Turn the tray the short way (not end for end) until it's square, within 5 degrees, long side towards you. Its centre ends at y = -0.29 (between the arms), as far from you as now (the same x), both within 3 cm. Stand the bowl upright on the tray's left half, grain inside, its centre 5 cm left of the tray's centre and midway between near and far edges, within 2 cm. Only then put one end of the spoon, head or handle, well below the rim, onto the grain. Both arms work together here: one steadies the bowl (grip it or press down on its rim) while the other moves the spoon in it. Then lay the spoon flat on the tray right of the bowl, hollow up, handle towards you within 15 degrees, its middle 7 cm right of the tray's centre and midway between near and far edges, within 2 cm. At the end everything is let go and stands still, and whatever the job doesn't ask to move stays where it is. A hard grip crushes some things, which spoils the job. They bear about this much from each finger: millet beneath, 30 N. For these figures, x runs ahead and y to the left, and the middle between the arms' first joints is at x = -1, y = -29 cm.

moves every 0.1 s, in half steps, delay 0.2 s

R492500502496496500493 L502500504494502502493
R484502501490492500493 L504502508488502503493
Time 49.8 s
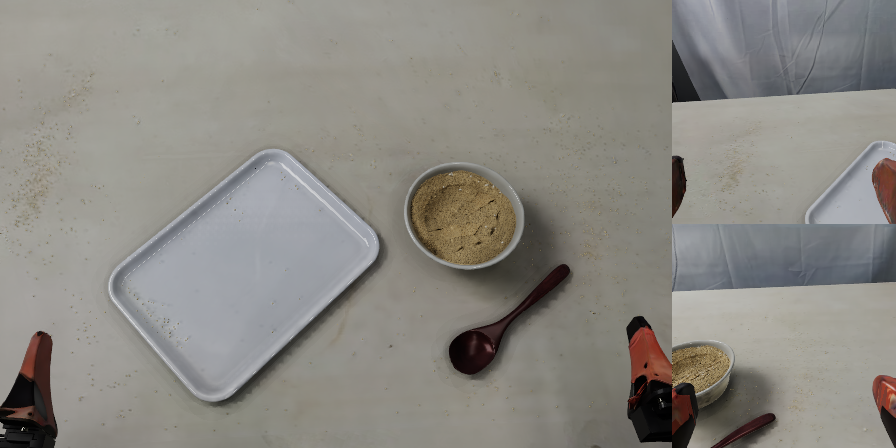C565 R571618283489526596599504510100 L429615278504511599600506496100

R462504504478478495486 L511502521474506509486
R444502505468468492486 L517500531461510512486
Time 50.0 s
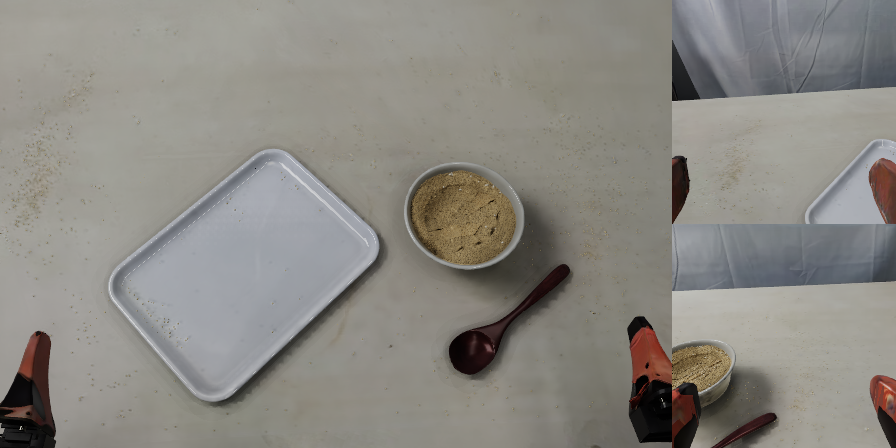C565 R570619283488528595599505512094 L429616278504515599600507495094

R418502508459456488486 L528500549449516520486
R400504507451448484486 L535506566441522527486
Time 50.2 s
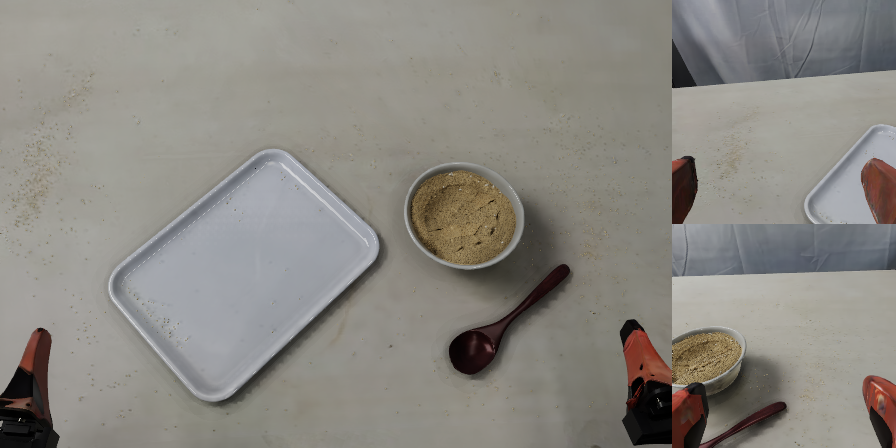C565 R566619283480536591598504520082 L430617280506525597599508492082

R379508508447444477486 L546512586436532535486
R367512508447442471486 L553518601436538537486
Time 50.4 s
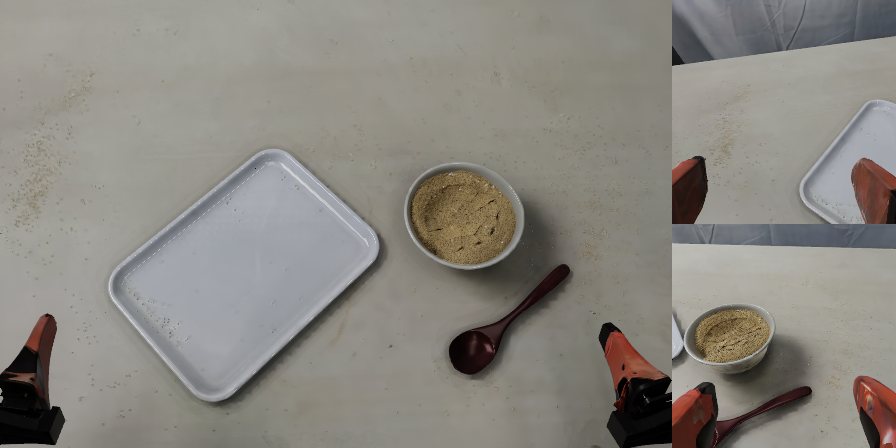C565 R558620284469549581594504533072 L433617285508542590598513485071

R357518507452446468486 L564526615440546535486
R353524507456446464486 L570534624444548533486
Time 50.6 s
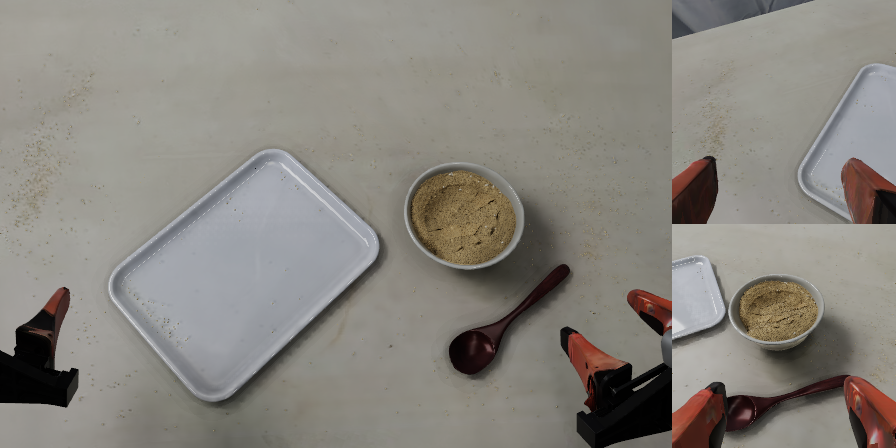C565 R546621284460564565587505549061 L436618293511560579594521471060

R350530503464450466486 L572544624451554530486
R348534499468452466486 L570550622455556526486
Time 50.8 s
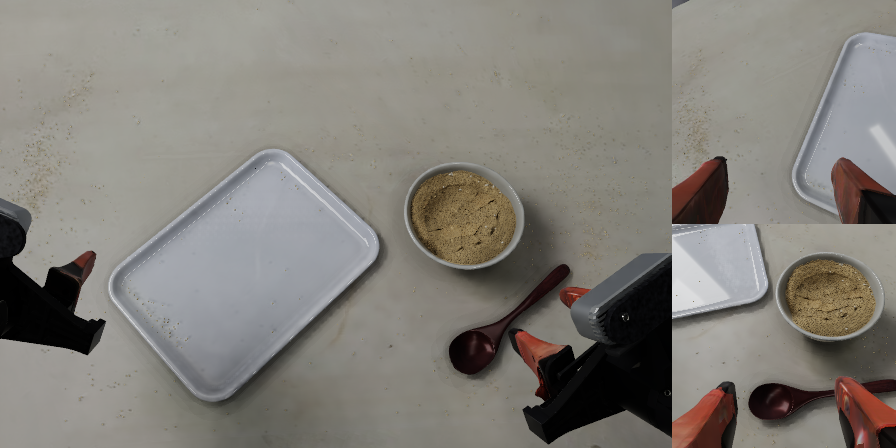C565 R534622285458576549578504562051 L441620303514574566586524455049

R350542491473458469486 L568558617463558520486
R353548485477460469486 L569566613465558514486
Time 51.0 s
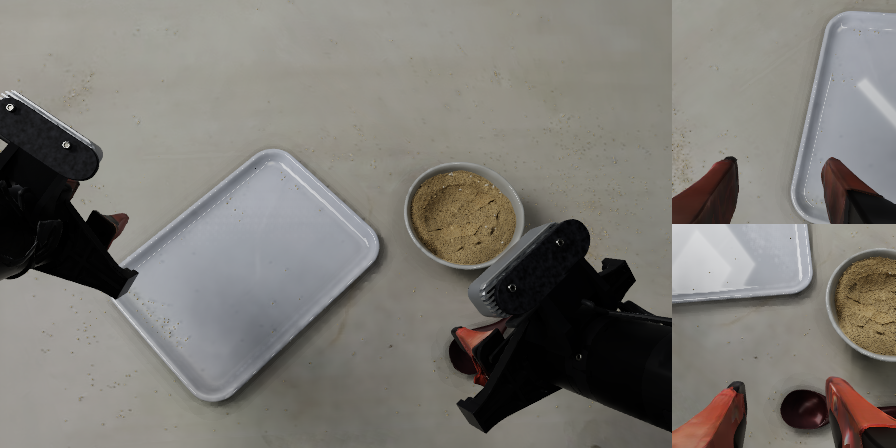C565 R522625285460585535569503572040 L447625314516584552576523439038

R361562471479462469486 L567578607472560509486
R370574462482464467486 L567584603474560507486
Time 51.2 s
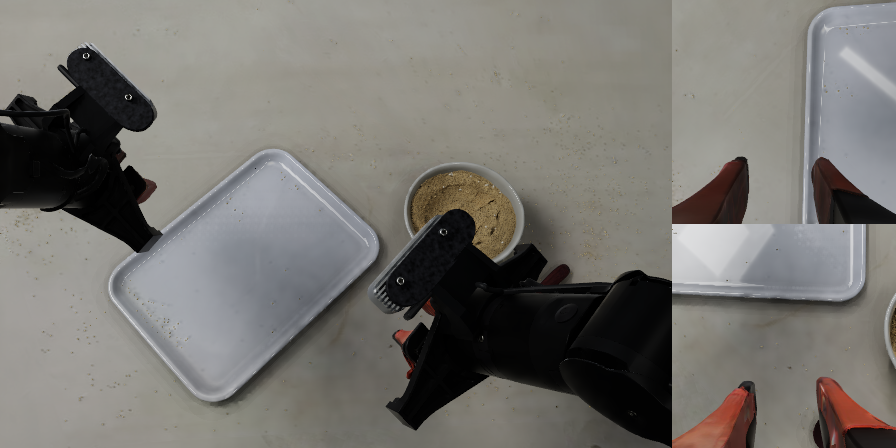C565 R509629284464590524561503580029 L452630325519589540564520426027

R384582452483466469486 L561584595482558501488
R392586451485468469489 L558580589486556497491
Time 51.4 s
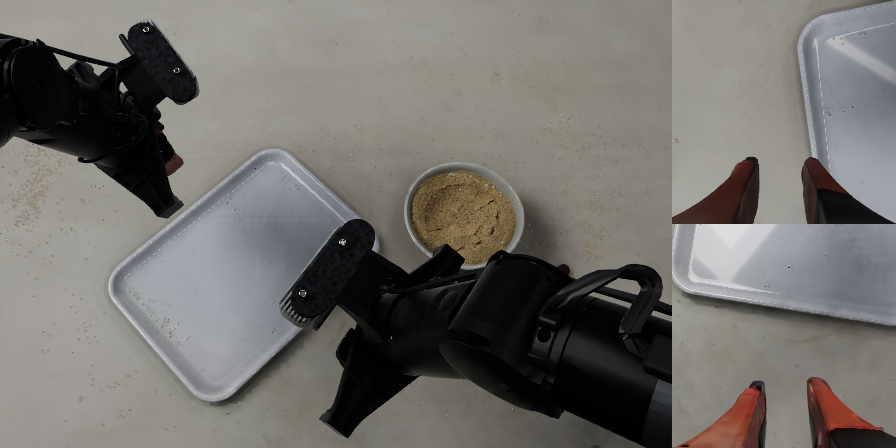C565 R497635281470594515552503585019 L456638335523593530550515415016

R420590462491476478493 L545580562492542496500
R443594471495484484500 L532582538494528496500
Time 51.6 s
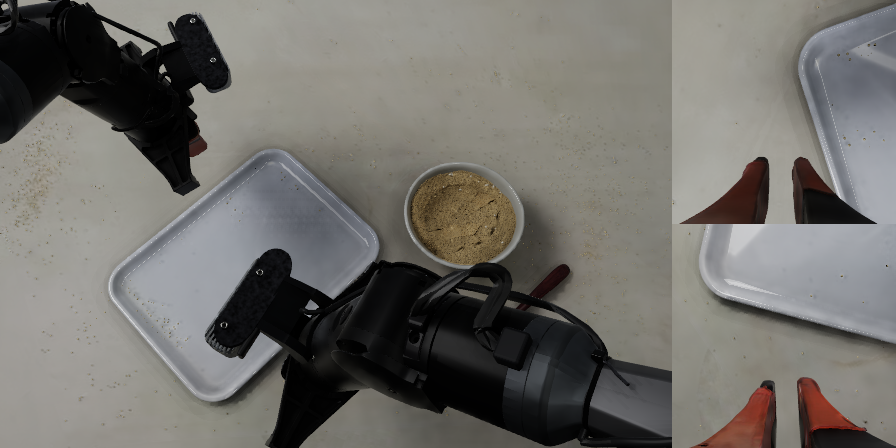C565 R487642277478597508544503590008 L461646343527594522536511407005

R471580487498490492500 L517568515496514496500
R482564499 L512552509500506498500
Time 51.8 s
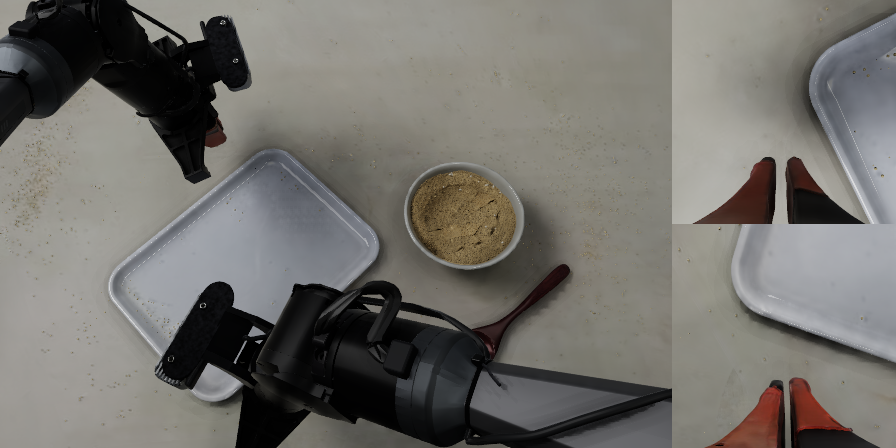C565 R483651273483599504539503592003 L463653347529594516526509404003

R488542505 L508532508
R494536506 L506526506
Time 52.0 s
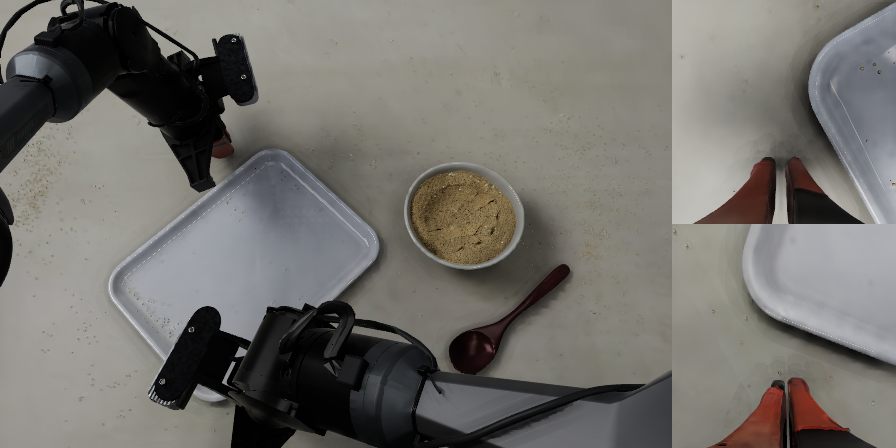C565 R481656273485599503538503592002 L464659347530594515524507403003

R498526502 L508518500
R500516502 L506518496
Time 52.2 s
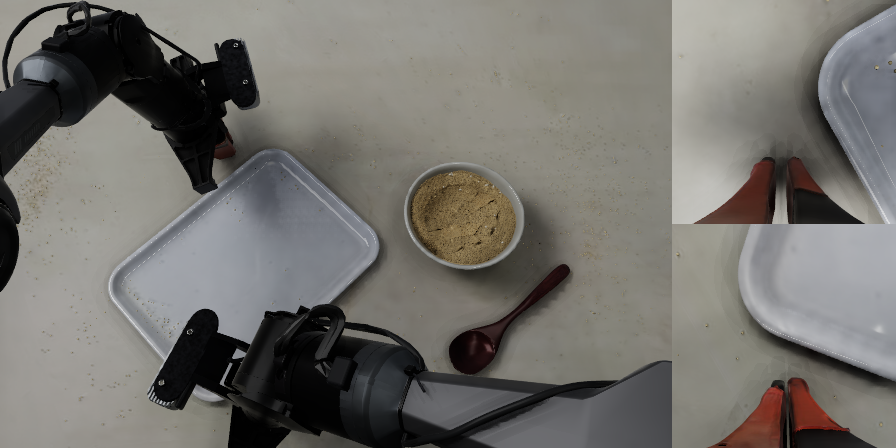C565 R480659273484599504538503592002 L464660348530594517524509403003

R500512502 L506518492
R500512502 L504518492
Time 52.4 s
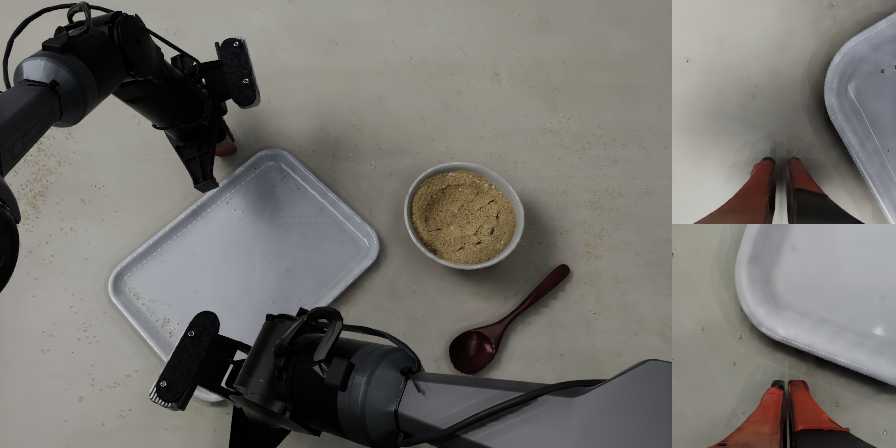C565 R480659273484599504538503592002 L464660349530594518524510404003

R500512500 L504518492
R500512500 L504518492
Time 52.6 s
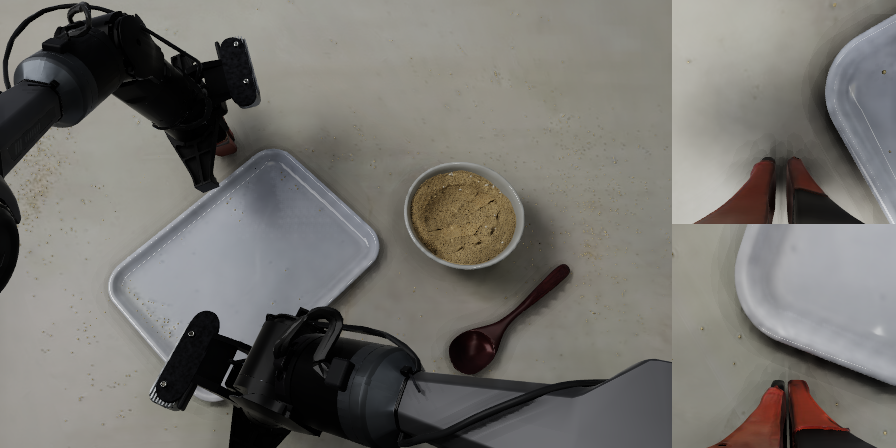C565 R480659273484599504538503592002 L464660349531593518524510404003

R500512502 L504516492
R502512502 L502516492
R500512502 L502516490
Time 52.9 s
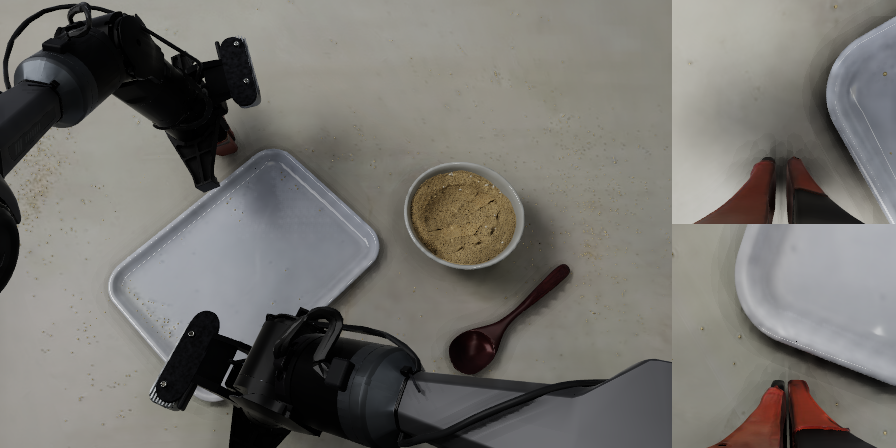C565 R480659273484599504538503592002 L464660349531593518525511404003

R494500508 L511508481494504500500
R487490515502500502500 L520500469492506500500
R473490517504500504500 L534500466492510500500
R461492518504500506500 L548502466494512500500
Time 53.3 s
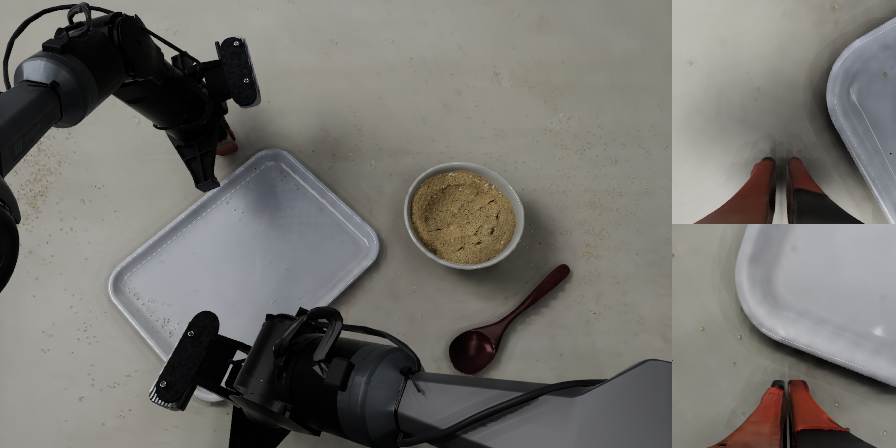C565 R480659274483599504538503593002 L464660349531593519524511404003

R447494515504498508500 L563500471496516500500
R437494511504496508500 L573500476498516498500
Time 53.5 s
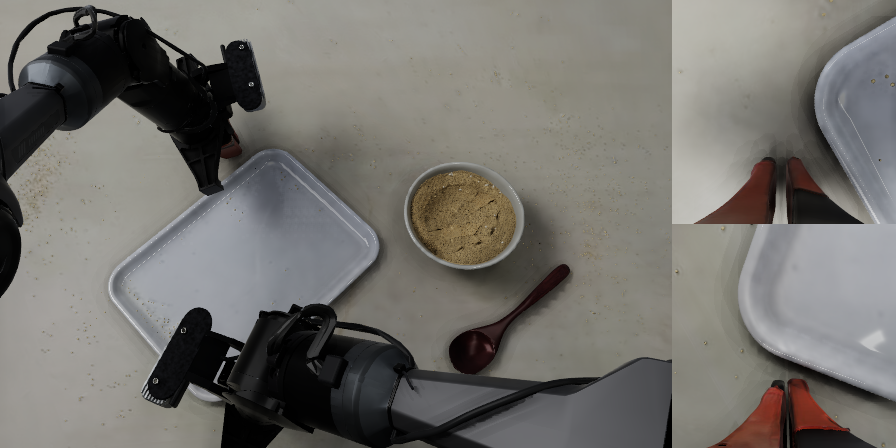C565 R477659275481598505537503593002 L467660347531593517522511403003

R425492512506496510500 L581500476498518498500
R419492516505496512500 L587500476500518498500
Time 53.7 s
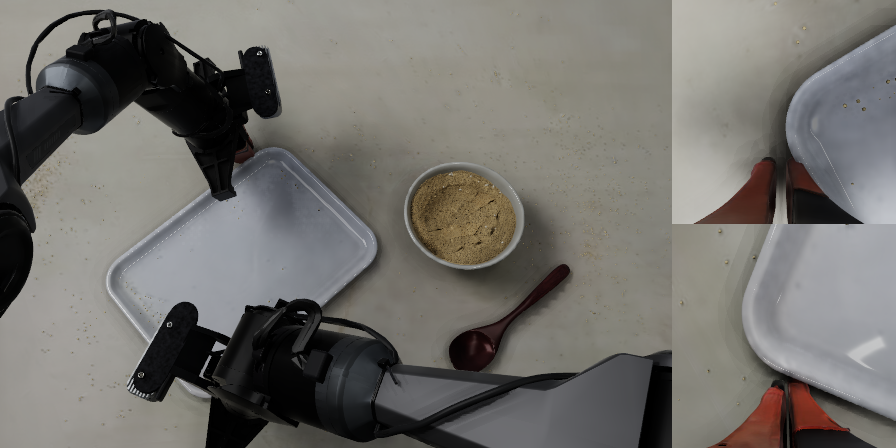C565 R472659276479598506537503593002 L473660345532593516518511402003

R423492524505498514500 L586500470500518498500
R428492531505500514500 L578500466498516498500
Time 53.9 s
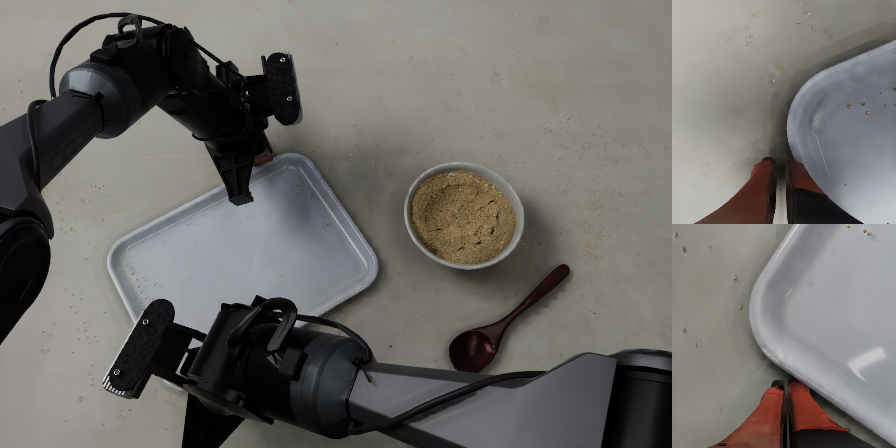C565 R465659277475597507535503593002 L479660344533593515512512401003

R444492531505502512500 L562500469496512498500
R455492530506502510500 L545500474496510498500
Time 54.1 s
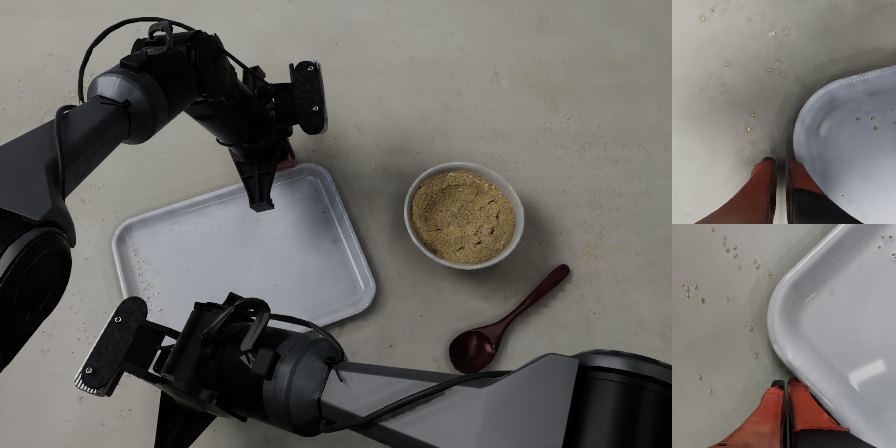C565 R460659278472596508535503594002 L485660342534593514507512401003

R473492523504502506500 L529500483496506498500
R485492517 L517500489
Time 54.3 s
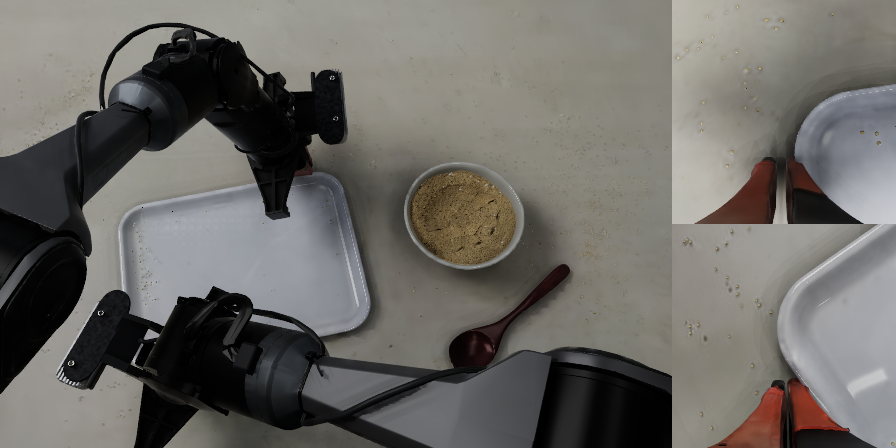C565 R456659280470595508535503594002 L489660340535593513504512401003

R493492514 L510500492
R495492514 L508500494
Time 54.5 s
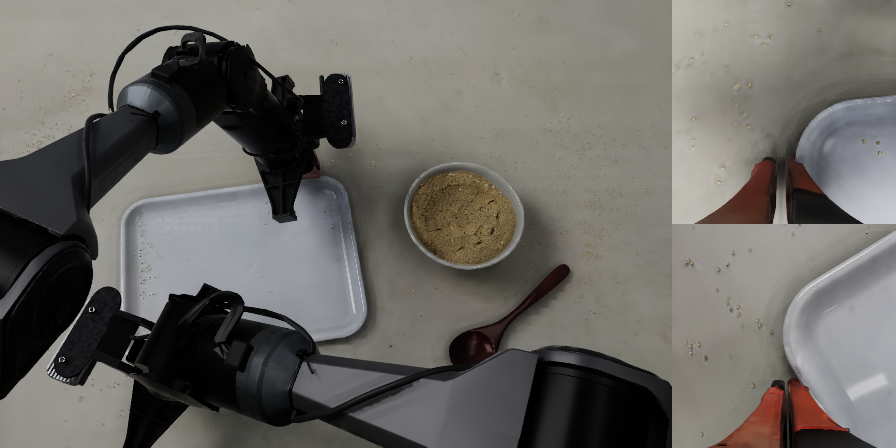C565 R455659280469595509535503594002 L490660340535593513504512401003

R495494514 L508500492
R495492512 L508500492
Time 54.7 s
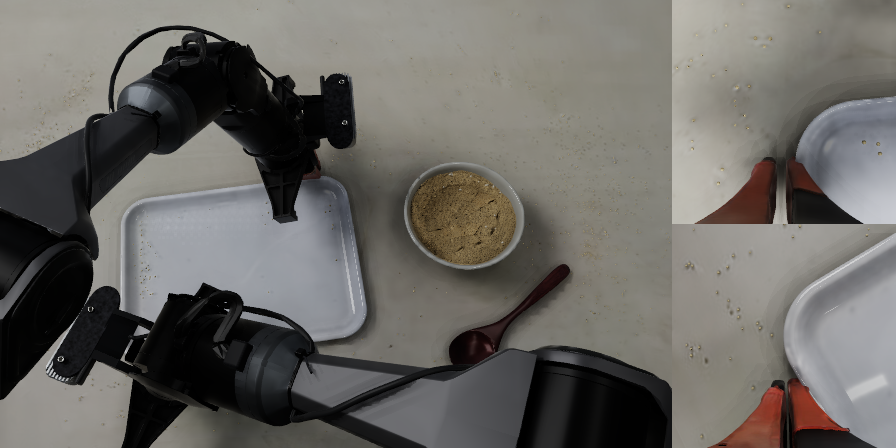C565 R455659280469595509535503594002 L490660340535593513504512401003

R498494510 L506500494
R500496508 L504500496
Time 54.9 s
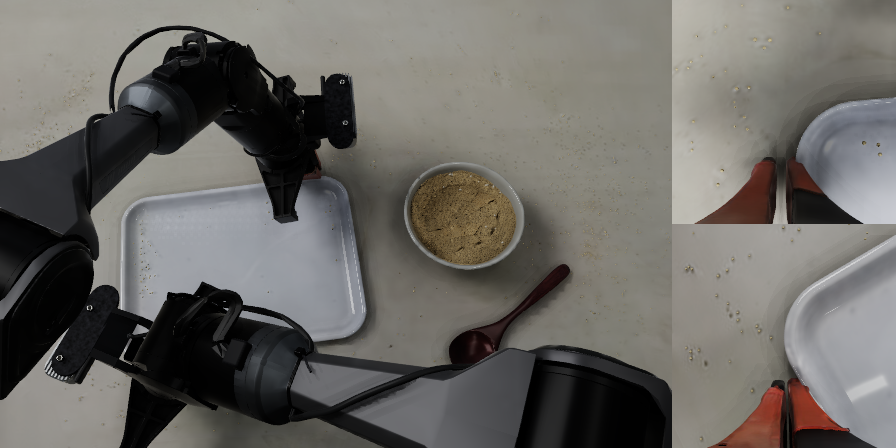C565 R454659281468594509535503594002 L491660339535593512504512401003

R500498506
hold
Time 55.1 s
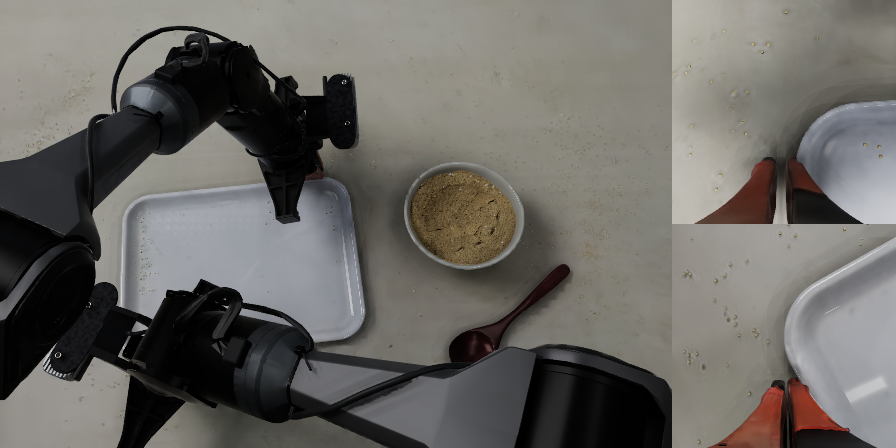C565 R454658281468594510535502594002 L491660339536593512504511401003

hold
hold
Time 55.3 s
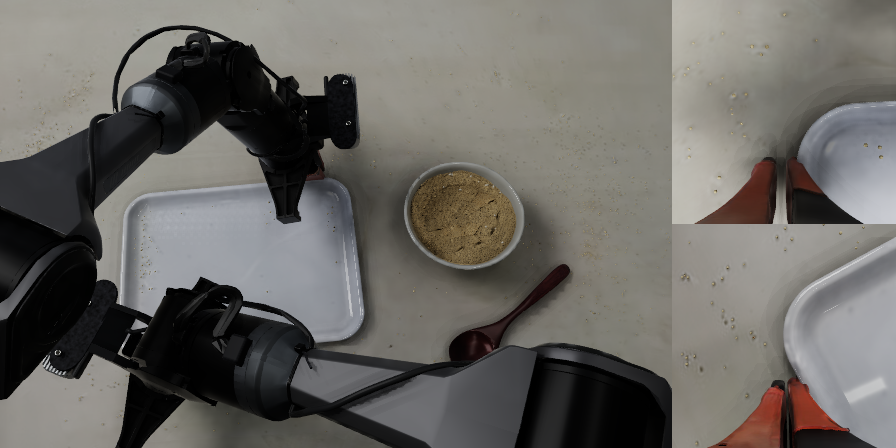C565 R454658282468594510535502594002 L491660339536593512503511401003

hold
R500498494 L500496504
R500496490 L500494510
R511490488 L499482512
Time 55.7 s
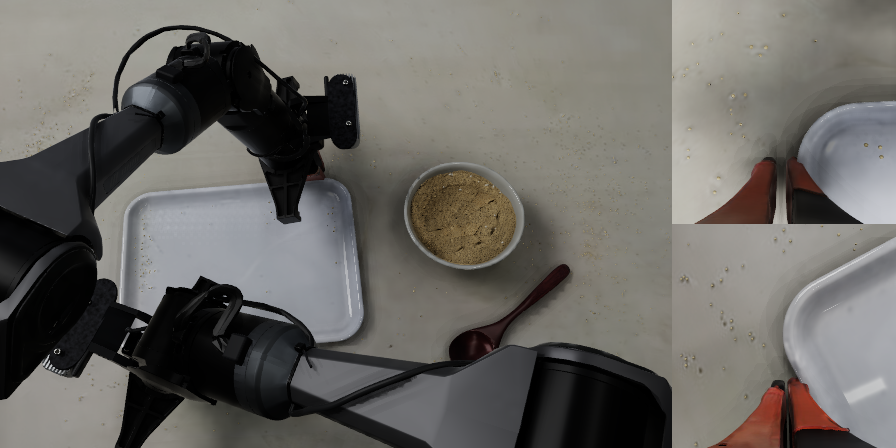C565 R454658282468594510535502594002 L491660339536593511503511401003

R521486485 L497470512
R551474480 L487448511504498502500
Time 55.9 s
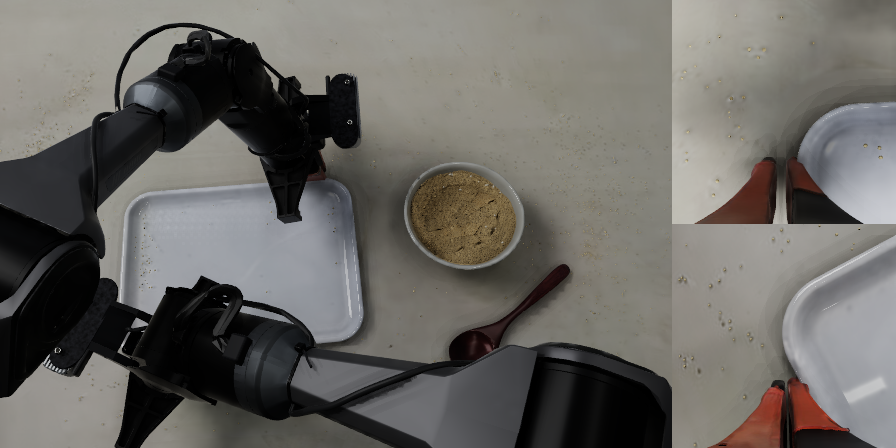C565 R454658282468594510536502593002 L492660339536593509502509400003

R575460478 L477428511504498504500
R605452491506490498500 L450432498506498508500
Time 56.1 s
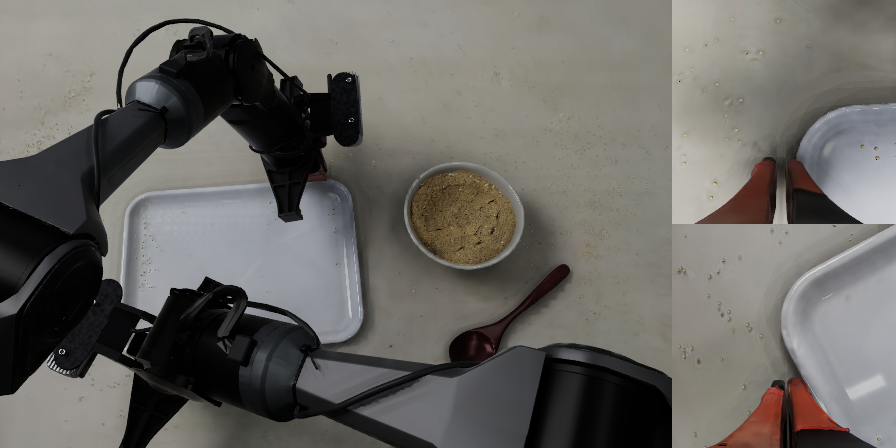C565 R458657281470595510536502593002 L492659338535593507502507400003

R622448504514482495500 L427440486506498510500
R635456523523470489529 L391462471505498516540
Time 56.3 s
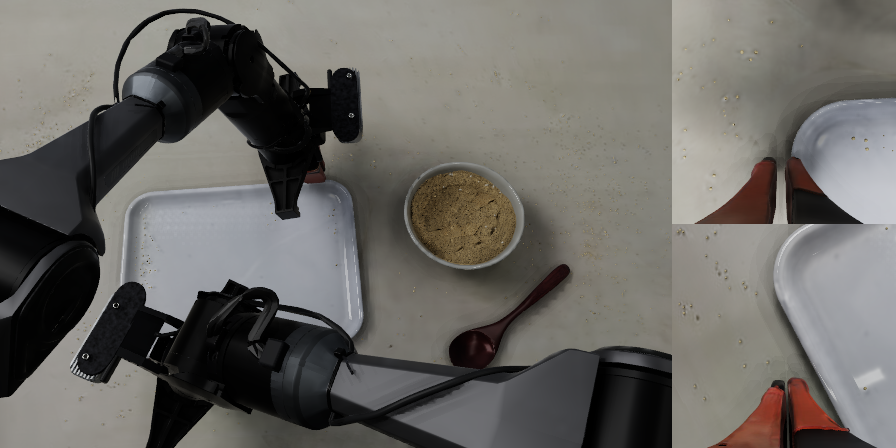C565 R466653280470595510536501593002 L490654337533594506500506400003

R641462533527462483529 L364482455503500520540
R642466541531460481515 L352488447503500522540
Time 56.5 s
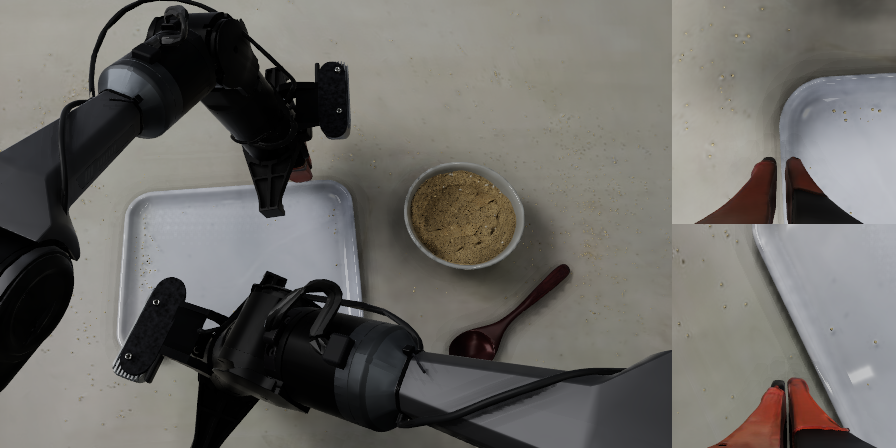C565 R477649281472595513530496595015 L483651334530595505501505400018

R642468543531460479500 L348490447505500522530
R642470543531462479500 L350488449507498520517
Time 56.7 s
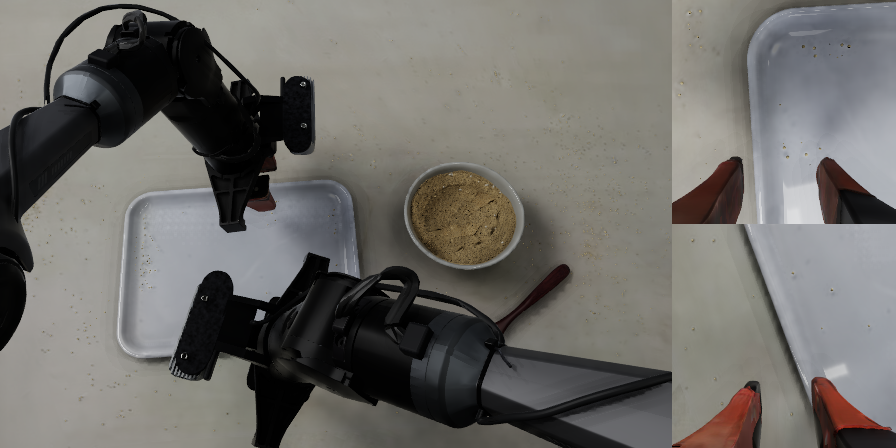C565 R490646285476596518519487597030 L472652327524597501500501400051

R642470541529464479500 L350488451507498518505
R642470541529466477500 L352490451507496516500
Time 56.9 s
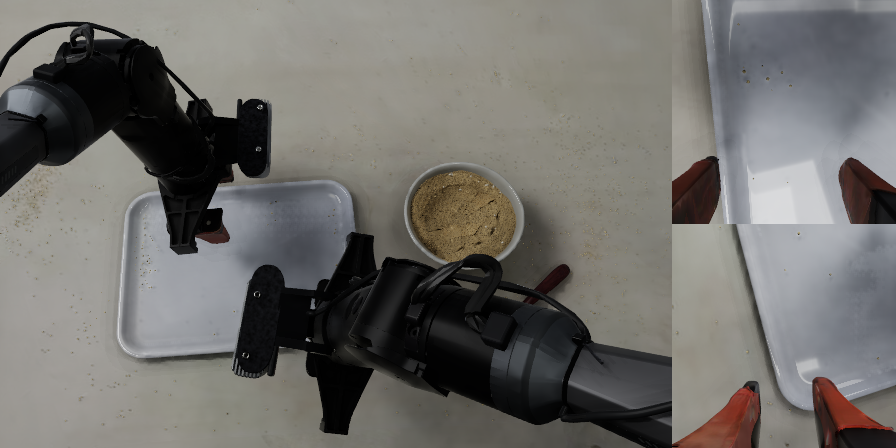C565 R502643289480595523508478597030 L460651321519598500500500400067

R640472541529470475500 L356492451507496516500
R624476536525474477500 L378494460509496514500
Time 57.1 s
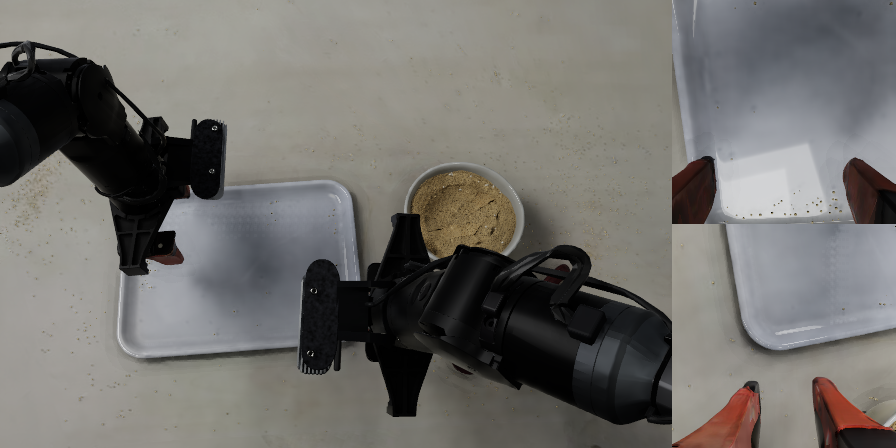C565 R514640293483594529498470596030 L448651316515599499501499400067

R609478529523480479500 L397496469509496512500
R577484520517484485500 L437512487510496508500
